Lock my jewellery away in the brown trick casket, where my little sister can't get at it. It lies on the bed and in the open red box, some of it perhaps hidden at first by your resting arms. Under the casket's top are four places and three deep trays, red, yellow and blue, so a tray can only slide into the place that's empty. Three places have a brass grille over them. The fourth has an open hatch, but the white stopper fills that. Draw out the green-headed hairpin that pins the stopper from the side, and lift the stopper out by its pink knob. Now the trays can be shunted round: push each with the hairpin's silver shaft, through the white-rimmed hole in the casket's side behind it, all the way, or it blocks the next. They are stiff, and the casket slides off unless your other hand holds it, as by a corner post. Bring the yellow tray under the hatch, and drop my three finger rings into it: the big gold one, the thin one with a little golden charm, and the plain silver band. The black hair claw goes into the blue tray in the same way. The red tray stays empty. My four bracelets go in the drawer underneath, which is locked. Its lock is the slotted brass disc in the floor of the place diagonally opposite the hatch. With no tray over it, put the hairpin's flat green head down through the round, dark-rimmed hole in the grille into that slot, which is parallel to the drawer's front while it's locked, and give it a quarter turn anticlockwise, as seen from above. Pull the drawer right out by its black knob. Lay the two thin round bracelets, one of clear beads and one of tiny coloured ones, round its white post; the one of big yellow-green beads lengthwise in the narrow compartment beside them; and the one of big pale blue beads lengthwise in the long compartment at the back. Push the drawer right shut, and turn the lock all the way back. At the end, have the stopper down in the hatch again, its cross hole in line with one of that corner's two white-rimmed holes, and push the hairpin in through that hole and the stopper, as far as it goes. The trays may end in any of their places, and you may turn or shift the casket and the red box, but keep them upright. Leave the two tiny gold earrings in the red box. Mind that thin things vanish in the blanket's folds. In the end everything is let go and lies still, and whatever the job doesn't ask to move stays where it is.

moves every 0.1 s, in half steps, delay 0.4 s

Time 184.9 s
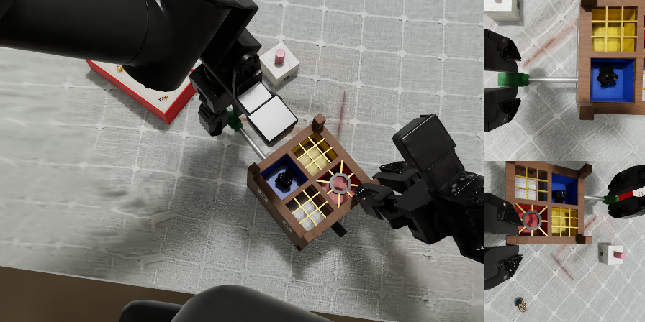C575 R546693292470587540579500561014e627598228 L494704320503600496422500438020e438581292

L532500460e504516499
L530498461e502520500
L521500470
L514500484
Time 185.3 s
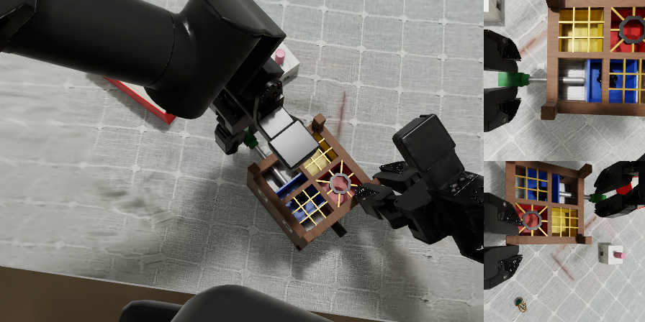C575 R546693292470587540579500561014e627598228 L501704312503600497422500438020e441581292

L512500484
L512500484
L512500484
L512500484
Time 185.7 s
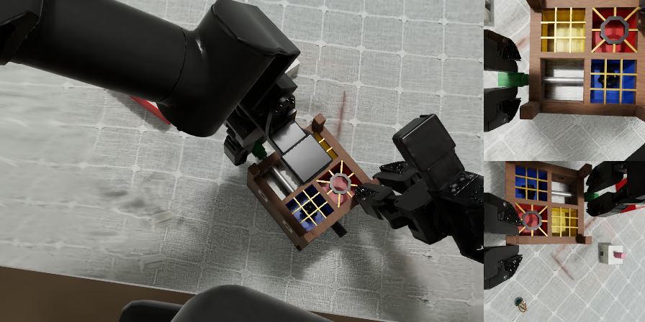C575 R546693292470587540579500561014e627598228 L503704309503600497422500438020e441582292

L512500484
L512500484
L488500514
L465500546
L445500572
L437500585
R500496502500496500490 L460498553
R501492506500492500490 L478500528504500499490
R500494514500482500490 L492500511
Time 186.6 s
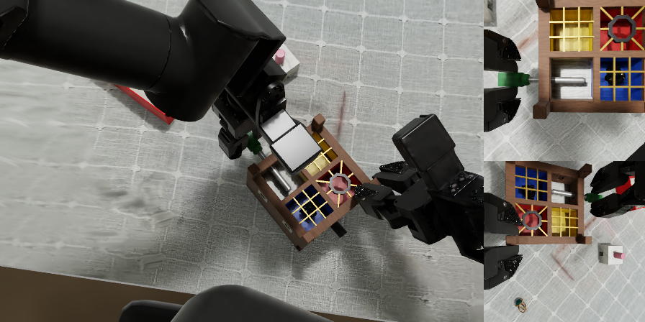C575 R546693292470587540579500561014e627598228 L500704313504600495420500439020e439583292

R500494522500474500490 L490500512
R495494531500468500490 L492498515502500498490
R494494535500464500490 L490500516
R492496536500462502490 L490500516504500497490
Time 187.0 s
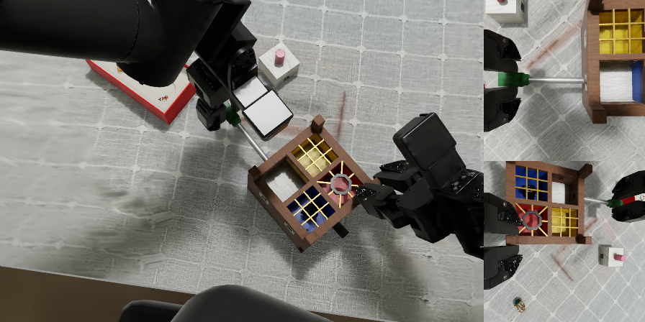C575 R546693293468587538576500565014e627597229 L493704323504600496421501439020e435583292

R491496534500462502490 L490500514
R489494532502462502490 L490500512
R485496533502462500490 L492500513502500498490
R483496531500462500490 L490500516
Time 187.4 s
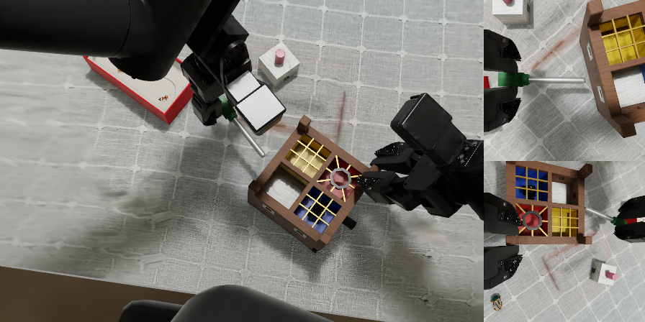C575 R545693298460587528558500581014e625596233 L492704325506600497421503439020e434583292

R483496531500462502490 L488500514504500497490
R483496529500462502490 L492500511505500495490
R480496528500462502490 L495500509505500493490
R478496526500462500490 L497498509505500493490
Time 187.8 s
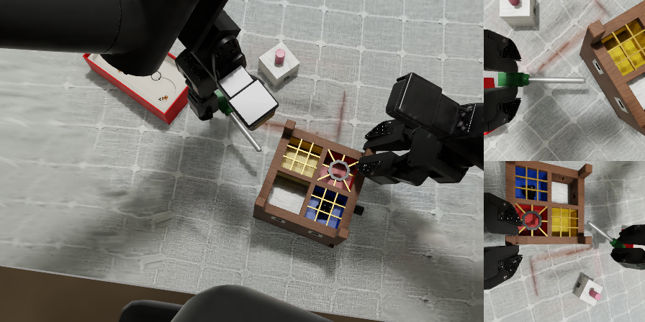C575 R543693304454587516533500594014e622595240 L490704327507600498420505440020e432583291

R478496524500462500490 L497498509505500493490
R473496523502462502490 L497500509507500493490
R475496522500462502490 L497500509507500493490
R475496520500462500490 L495498507505500493490
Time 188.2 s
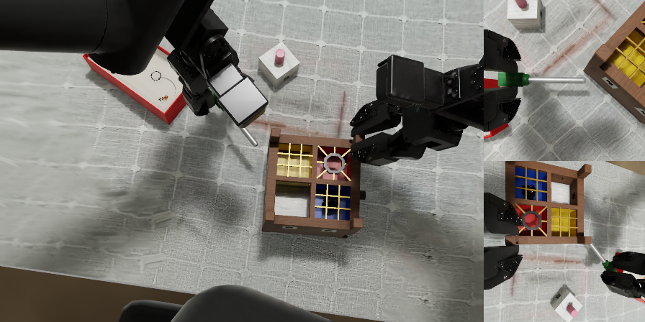C575 R540693308451587502505501600014e616595248 L489704330511599501421510440020e430583291

R475496520500462500490 L495498509505502493490
R472498515500462502490 L497498509507502493490
R472498515500462502490 L497500509507500493490
R471498511500462500490 L497500507505500493490
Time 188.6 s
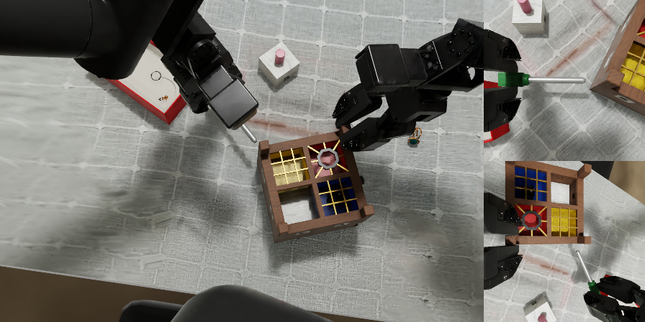C575 R535693312452587488477501597014e608596256 L489704331516599506422516440020e426583290

R469496511502462502490 L495500509505500493490
R481500507500478502490 L515500481
R495504507 L533502454
R501504506 L530500461
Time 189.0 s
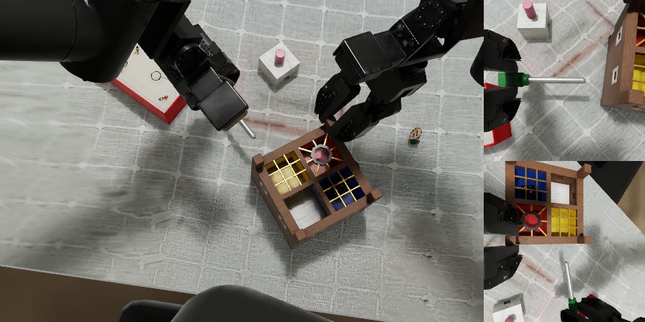C575 R530693314457587475450501587014e597599264 L488704333521597510422523441020e424583289

R501502504 L512496488
R501502504 L501496504
R501502504
R501502504
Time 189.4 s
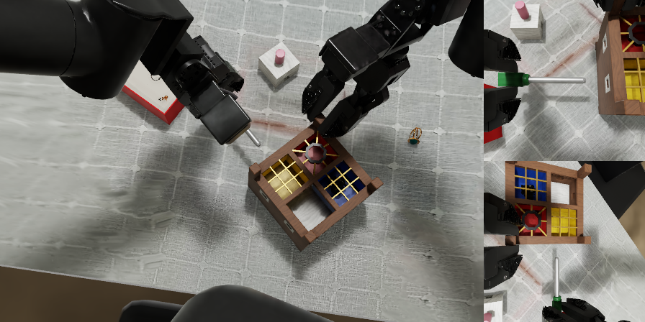C575 R526693315461586469439501579014e589601267 L491705328523597511423525442020e422583289

R501502504
R501502504
R501502504
R501502504 L502500489
R501502504 L503500479500496498490
R501502504 L506502473
R501502504 L506502477
R501502504 L513500480
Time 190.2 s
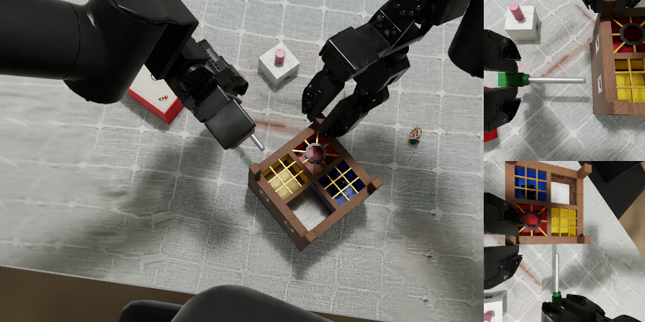C575 R526693315461586469439501579014e589602268 L492704328524596511423526442020e423583289

R501502504 L515498481
R501502504 L512498488
R501502504 L505500493
R501502504 L503500495
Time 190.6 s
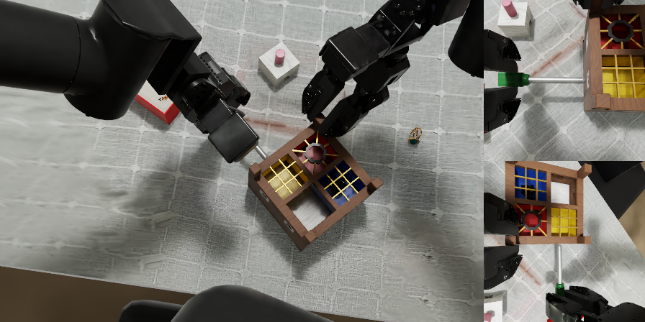C575 R526693315461586469439501579014e589602268 L493704323524596512424526440020e422583289

R501502504 L505500495
R501502504 L505502493
R501502504 L503502493
R501502504 L503500495
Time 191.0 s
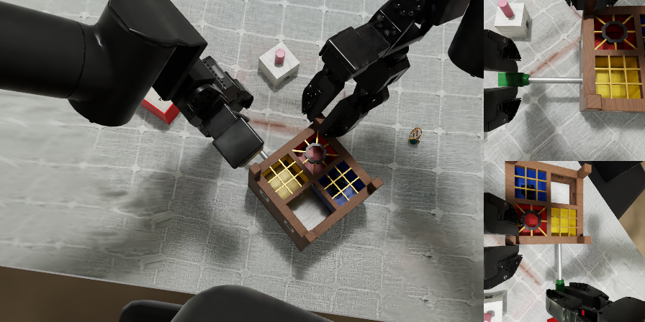C575 R526693315461586469439501579014e589602268 L494704322524596512424526440020e423583289

R501502504 L505500495
R501502504 L505502495
R501502504 L503502495
R501502504 L503500495
R501502504 L518500477
R501502504 L532502458
R501502506 L545500444
R501502506 L547500442
R501502506 L540500449
R501502506 L537500451
R501502506 L532500458
R501502506 L532500458
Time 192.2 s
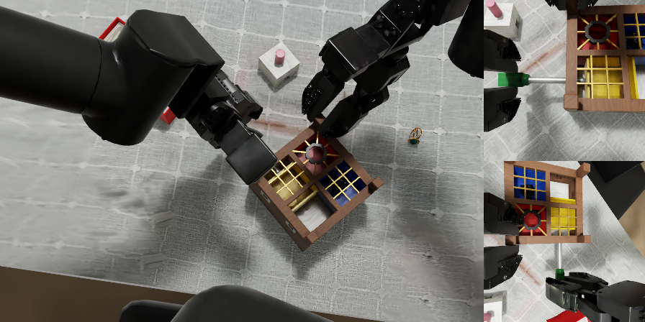C575 R526693314461586469439501579014e589602268 L499704316523596513425526440020e425583290

R501502506 L521502470
R501502506 L515502479
R501502506 L510500486
R501502506 L510500486
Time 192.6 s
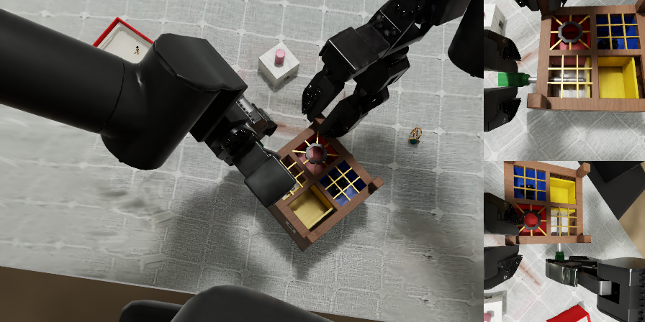C575 R526693314461586468439501579014e589602268 L504704310523596513425526440020e428584290

R501502506 L510500486
R501502506 L510500486
R501502506 L510500486
R501502506 L510500486
R501502506 L505500493
R501502506 L500500498
R501502506
R501502506
R501502506
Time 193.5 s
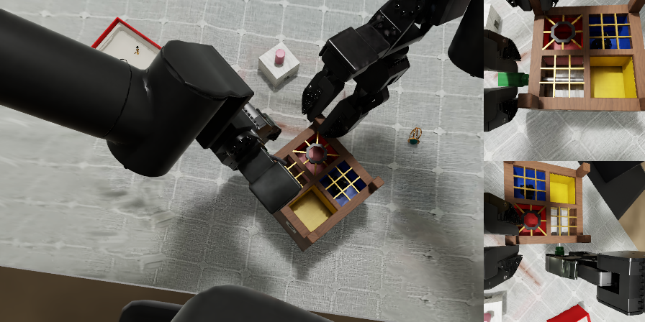C575 R526693314461586468439501579014e589602268 L505704309523596513425526440020e429584291

R501502506
R501502506
R501502506
R501502506
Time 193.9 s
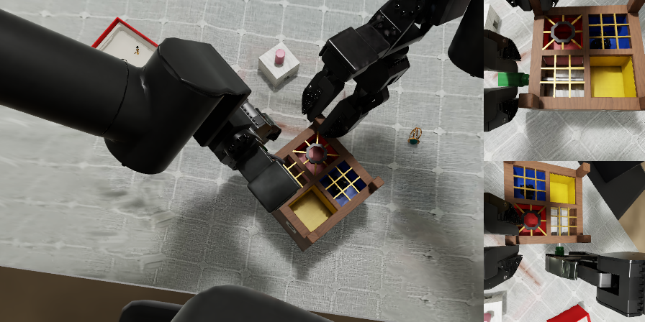C575 R526693314461586468439501579014e589602268 L505704309524596512424527440020e428584290

R501502506
R501502506 L502500498498500500515
R501502506 L502500498498500500515
R501502506 L502500498498500500513
R501502506 L496502503500500502506
R501502506 L497502505
R501502506 L495502505
R501502506 L495502507
R501502506 L495502507
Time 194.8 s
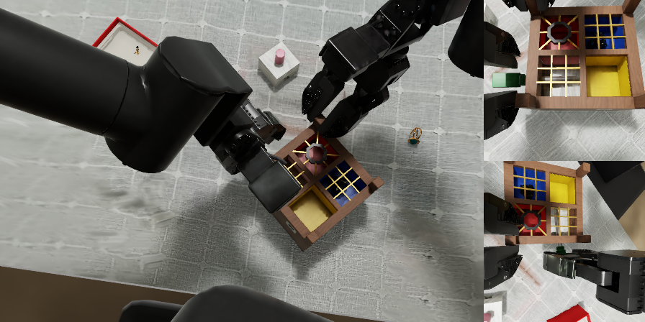C575 R526693314461586468439501579014e589602268 L505704308524596511424526440032e428584291

R501502506 L495500507
R501502506 L495500507
R501502506 L495502507
R501502506 L495502507
R501502506 L495502507
R501502506 L495500507
R501502506 L495500507
R501502506 L495502505
R501502506 L497502505
R501502506 L497500505
R501502506 L497500505
R501502506 L497500505
R501502506 L497500505
R501502506 L497502505
R501502506 L496500503
R501502506
R501502506
R501502506
R501502506
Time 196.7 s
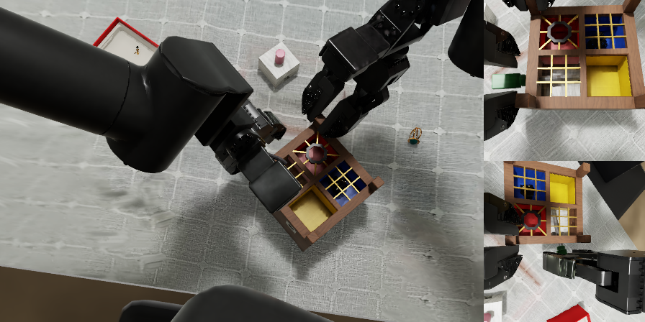C575 R526693314461586468439501579014e589602268 L505704308524596511424526440033e428583290

R501502506502502500527 L478468512500496500500
R501502506502502500527 L459434523
R501502504502502500523 L446440541496474501500
R500500502500500500510 L441466546492454501500
R511466508 L441490546490444502500
R523434516 L447498547490444502500
R545440525505518495500 L451504545490444500500
R556464521507534493500 L451506545489442498500
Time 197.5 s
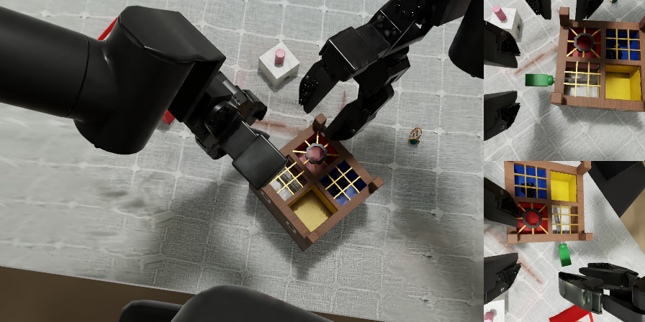C575 R527693315460587470440500580038e590601267 L496695313522597512432523431033e421578288

R565500501504542489500 L448506543489442498500
R560522494506544487500 L448506543489442496500e491514495
R559532490504546487500 L449506545489442496500e491512495
R559530490502546488500 L445504548491442495500
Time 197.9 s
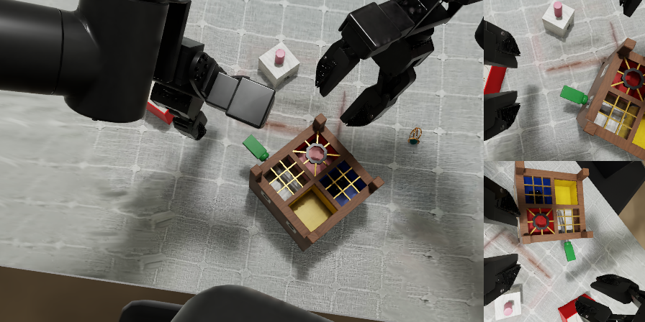C575 R534684319460588474447501585039e595596265 L485695322516598512465517408033e416581286

R561530492502546486500 L447506545491442493500
R560530494502546486500 L446506543490442491500
R560530494500546486500 L447506545490442491500
R562532494498546486500 L447506545491442493500
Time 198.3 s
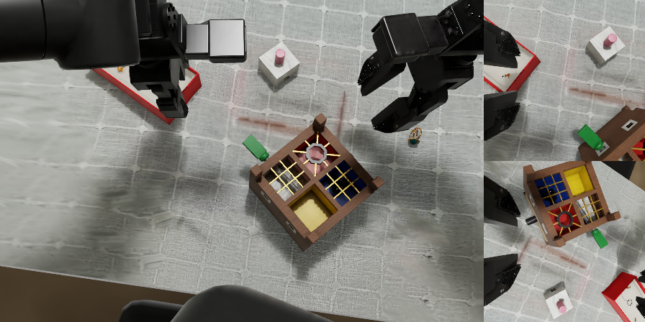C575 R547689319462592491479501598039e608591257 L474696331513599510505509401033e414584285

R560532494498548486500 L470504527495466497500
R560532496496548487500 L493502509500490498500
R560532496496548487500 L506502497
R565532499496548487500
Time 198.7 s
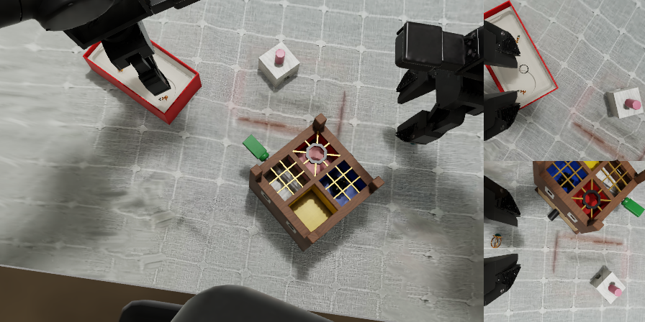C575 R561695319471596503514501599039e613591252 L463697340514599509545502411033e412588284

R536518500497528494500
R511504502500508498500
R499498504
hold
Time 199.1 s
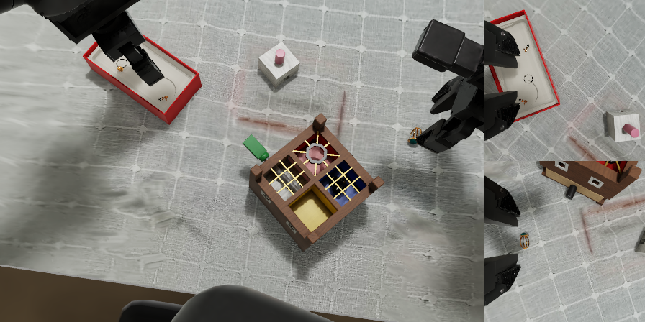C575 R574702317483598509548500588039e614594251 L460697342514599509553500415033e412590284

hold
hold
hold
R486526500500500502495 L503526506500508500500
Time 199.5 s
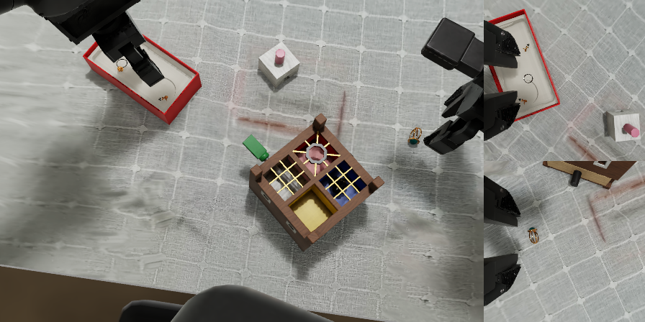C575 R577704318486599509554500584039e613596251 L460697342515598509553500415033e412590284

R474554500500500502495 L506552509500514500500
R477566496 L503564504498510502500
R487562496 L502558500
R496544501 L502540502
R498532498 L502528500
R502516500 L500514500
R502508498 L498506500
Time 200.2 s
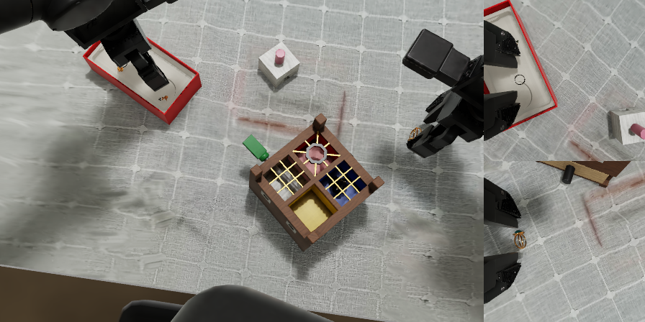C575 R572713318485598509554500584035e610600253 L462706344516598509548500412033e415594285

R502504498
hold
hold
hold
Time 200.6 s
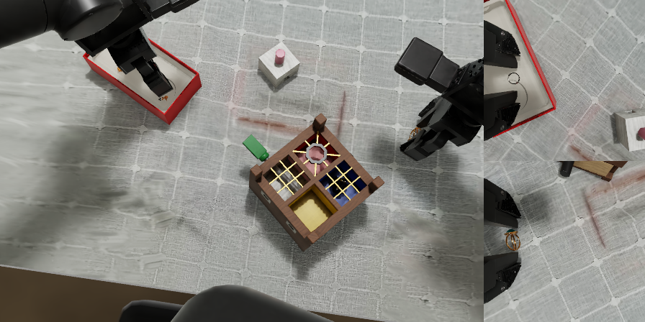C575 R572718318485598509554500584035e607603254 L462711343515598508548500412033e418597285

L500504500
L500506500
L500508500
L498508500
L500508498
L500508498
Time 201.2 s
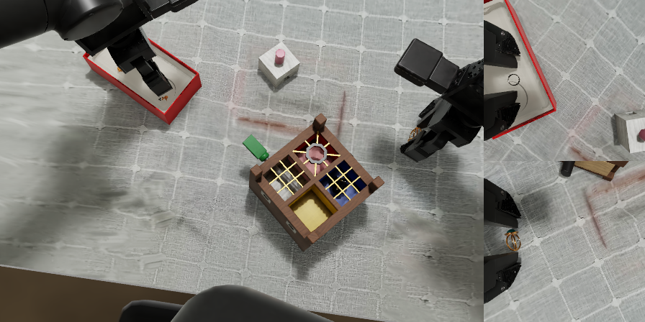C575 R572718318485598509554500584035e607604254 L462711344515598508548500412033e418597286

L500506500
L500500500
hold
L500498500
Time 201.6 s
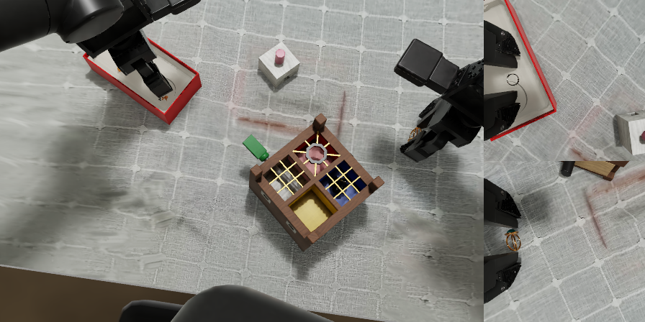C575 R572718318485598509554500584035e607604254 L462712344515598508548500412033e418598286

L500496498
L500498498
hold
hold
hold
